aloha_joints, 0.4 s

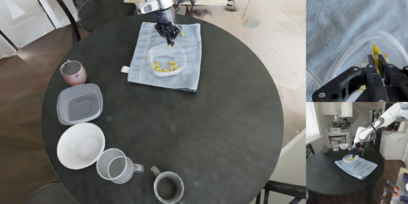R joints 122 -40 -130 -118 -23 149 39, 623 -46 100, 16 25 -95, 56 78 30, 12. Camera 1220 -106 676, -45 -1 -89, -4 100 0
[2.130, -0.691, -2.266, -2.058, -0.404, 2.601, 0.689, 0.14]

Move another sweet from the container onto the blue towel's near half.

[2.030, -0.444, -2.222, -2.423, -0.582, 2.657, 0.676, 0.00]
